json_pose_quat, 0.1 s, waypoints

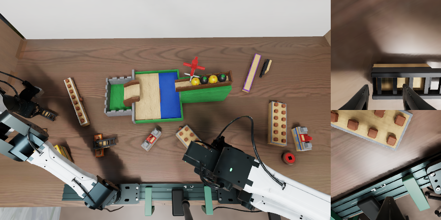R 81 -98 145, 0 0 -100, -48 -88 0, 0. L 344 625 39, 16 -6 -99, -42 -91 -1, 33. Camera 60 37 806, 34 2 -94, 0 -100 -2
{"right": {"position": [0.081, -0.098, 0.145], "rotation": [0.000, -0.969, 0.248, 0.001], "gripper": 0.000}, "left": {"position": [0.344, 0.625, 0.039], "rotation": [0.013, 0.973, -0.216, 0.084], "gripper": 0.033}}

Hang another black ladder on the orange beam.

{"right": {"rotation": [-0.003, -0.968, 0.249, 0.000]}, "left": {"position": [0.344, 0.622, 0.034], "rotation": [0.013, 0.973, -0.218, 0.080], "gripper": 0.032}}
